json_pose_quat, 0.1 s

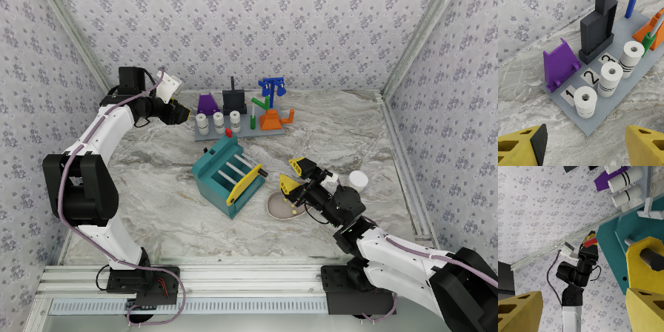R 255 -107 201, 75 66 -1, -30 33 -90, 56. L 487 219 203, 59 -49 -65, -65 -76 -1, 53. Camera -112 -3 855, 50 1 -86, 0 -100 -1
{"right": {"position": [0.255, -0.107, 0.201], "rotation": [0.691, -0.562, 0.434, -0.139], "gripper": 0.056}, "left": {"position": [0.487, 0.219, 0.203], "rotation": [0.141, 0.852, -0.314, 0.395], "gripper": 0.053}}

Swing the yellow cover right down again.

{"right": {"position": [0.255, -0.106, 0.187], "rotation": [0.667, -0.586, 0.442, -0.130]}, "left": {"gripper": 0.054}}
